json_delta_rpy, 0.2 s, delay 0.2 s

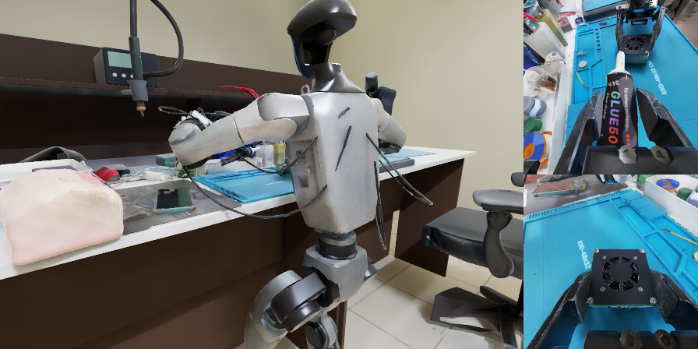R 221 -92 37, 33 78 -53, 90 -42 -6, 62. L 281 33 84, -8 -85 -53, -97 18 -15, 37. Camera -399 493 191, 77 -60 -21, -61 -79 0

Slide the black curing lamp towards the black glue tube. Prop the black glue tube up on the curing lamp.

{"right": {"position": {"x": -1.8, "y": 2.2, "z": -3.9}, "rotation": {"roll": -0.1, "pitch": 0.2, "yaw": 0.5}, "grip": 0.67}, "left": {"position": {"x": -0.2, "y": -0.2, "z": -0.2}, "rotation": {"roll": 0.1, "pitch": 0.0, "yaw": 0.0}, "grip": 0.36}}
